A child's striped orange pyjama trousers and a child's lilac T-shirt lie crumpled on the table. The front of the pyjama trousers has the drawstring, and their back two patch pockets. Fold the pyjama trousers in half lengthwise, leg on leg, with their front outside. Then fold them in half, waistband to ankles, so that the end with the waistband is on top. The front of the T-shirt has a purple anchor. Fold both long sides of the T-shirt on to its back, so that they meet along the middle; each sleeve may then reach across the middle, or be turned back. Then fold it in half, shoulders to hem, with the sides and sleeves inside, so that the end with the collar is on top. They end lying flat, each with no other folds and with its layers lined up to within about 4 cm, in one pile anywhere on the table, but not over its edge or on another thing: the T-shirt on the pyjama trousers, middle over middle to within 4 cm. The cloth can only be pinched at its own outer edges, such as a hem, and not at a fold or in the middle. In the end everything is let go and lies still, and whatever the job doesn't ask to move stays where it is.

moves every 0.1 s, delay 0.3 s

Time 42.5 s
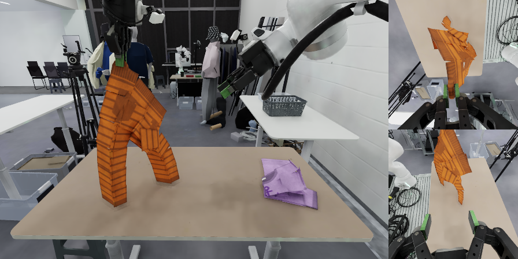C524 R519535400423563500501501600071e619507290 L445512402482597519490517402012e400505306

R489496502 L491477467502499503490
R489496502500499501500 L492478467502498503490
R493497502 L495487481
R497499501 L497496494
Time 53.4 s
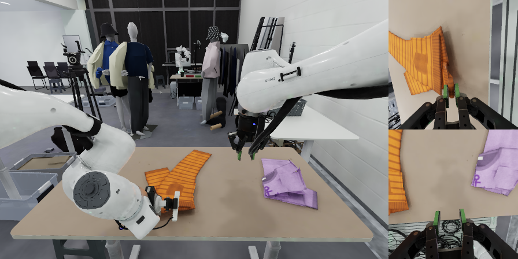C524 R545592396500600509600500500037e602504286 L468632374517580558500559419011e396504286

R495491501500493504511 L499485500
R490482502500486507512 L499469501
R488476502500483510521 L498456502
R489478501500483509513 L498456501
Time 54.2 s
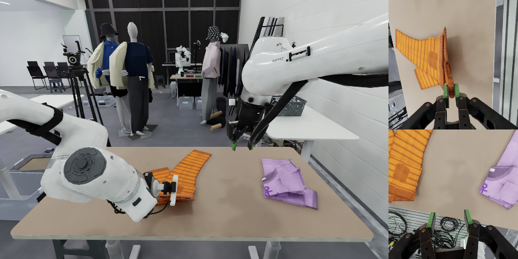C524 R540583398485599508596512526058e605504286 L467617374517580558500559419011e384506274

R488479502503483509500 L496441506498499503490
R488479502504483509500 L495440506498499503490
R488479502505484510500 L494441507498499504490
R488479502505484510500 L493441508497500504490
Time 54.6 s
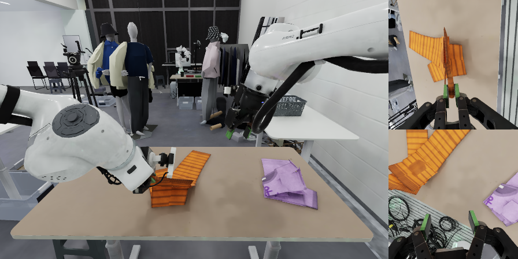C524 R535573399471595506584522550071e607505286 L466595377515581557499558418011e369510269

R488480501506484510500 L492441510497499505490
R488480502506484510500 L492440510496499505490
R488480502507484510500 L492442511496499506490
R488479503508485510500 L491442512495499506490
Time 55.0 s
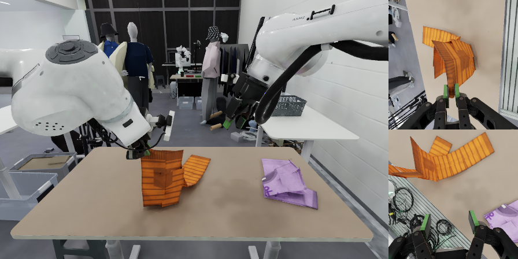C524 R530564400457590505565527571071e609505287 L463572380510583554496555417011e364511269

R487480502509485511500 L489441512495499507490
R487479503510484512500 L489441512495499508490
R487479503510484512500 L489441513495498508490
R486479504511485511500 L489443513494498508490
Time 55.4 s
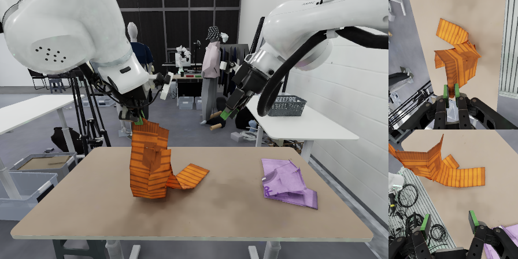C524 R525556401444583504543525587071e611505289 L459549385501587549492549413011e369509274

R486480504510487510500 L489445512495498508490
R486480505509489509500 L489447510495498507490
R487480505508491508500 L490452509496498507490
R487481504507492507500 L489454509497498506490
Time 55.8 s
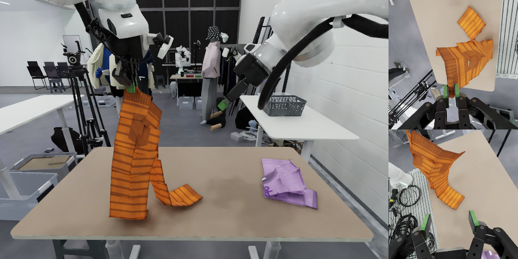C524 R520547402431573502518515597071e613506291 L455527391490590542488541409011e380505283

R487482504507493507500 L490456508497499506490
R487481504506493506500 L489456507497499505490
R492489503503496504500 L493471504498498503490
R497497501 L497488500
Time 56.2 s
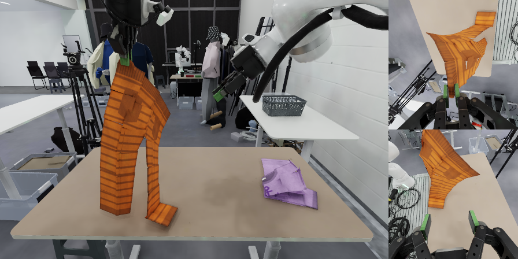C524 R514539404424565500504504600071e612506293 L452509396480591536486534407011e393504295

L497496497
L495494496
L496494497
L497496498
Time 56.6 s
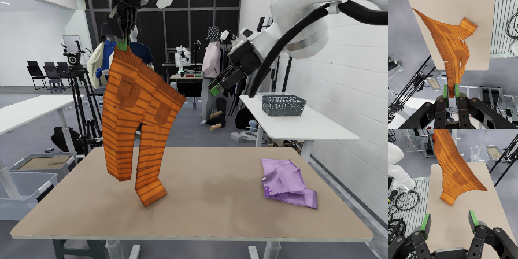C524 R512535405422562499499501600071e611505295 L451502398476592533485530406011e402505304

L498497498
L498498499
hold
hold
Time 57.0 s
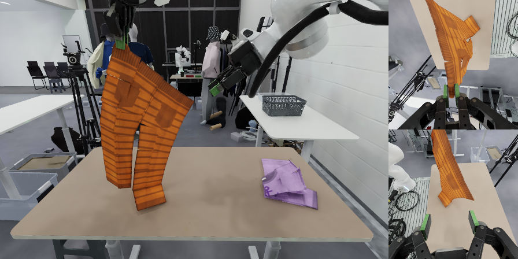C524 R512535405421562499499501600071e611505295 L450501397477591533486531406011e402505303

hold
hold
hold
hold
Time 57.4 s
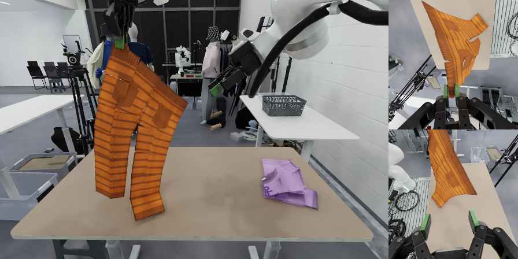C524 R512535405421561499499501600071e612505295 L449500397476591533486531406011e402505303

hold
hold
hold
hold
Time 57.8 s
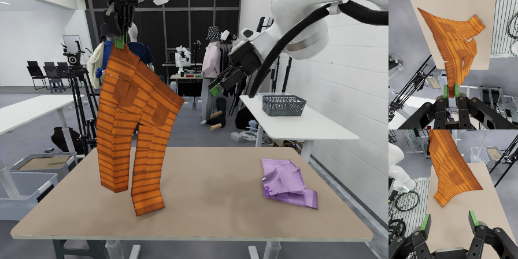C524 R512535405421561499499501600071e612505295 L449500397476591534486531406011e402505303

hold
hold
hold
hold
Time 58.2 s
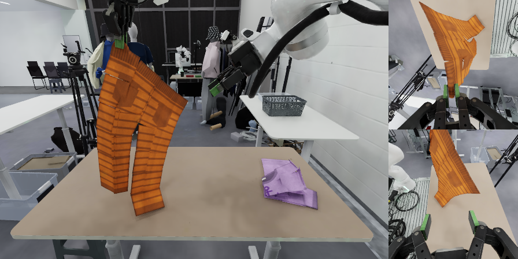C524 R512535405421561499499501600071e612505295 L449500397476591534486531406011e402505303

hold
hold
hold
hold
